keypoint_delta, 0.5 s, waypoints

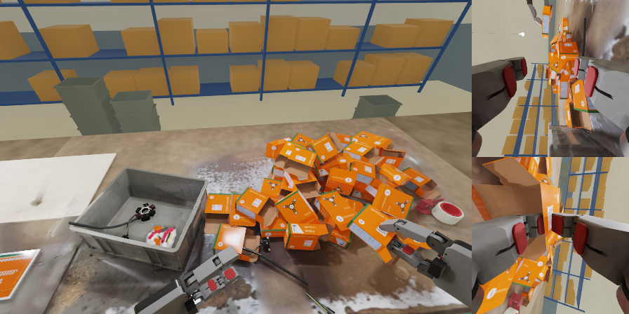R 459 580 365, -48 26 84, -12 -97 23, 7. L -9 633 274, 83 1 56, -1 100 0, 105. Base. Camera 788, 0 63 78, 100 0 0

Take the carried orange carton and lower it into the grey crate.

R401501507466509473461500474 L500500500500496500500505500
